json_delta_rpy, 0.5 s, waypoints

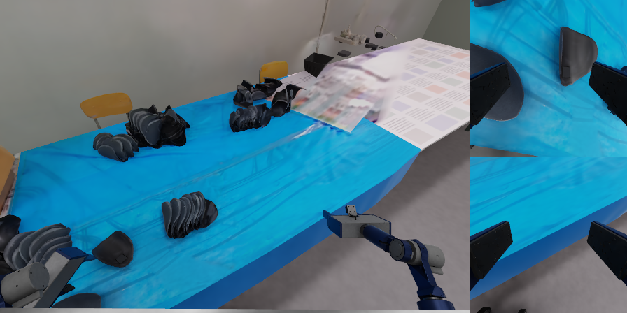R 578 -372 131, 75 3 -67, 3 -100 -2, 86. L 370 487 135, 47 12 -87, 80 -48 37, 86. Base. Head 0 43. Camera 115 2 861, 73 1 -69, 1 -100 -1

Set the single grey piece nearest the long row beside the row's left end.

{"right": {"position": {"x": 0.2, "y": 0.0, "z": 0.2}}, "left": {"position": {"x": 0.1, "y": -0.2, "z": -0.1}, "rotation": {"roll": 0.3, "pitch": -0.1, "yaw": -0.7}}, "base": {"forward": 16.9, "left": -4.6, "turn_left": -1.2}}
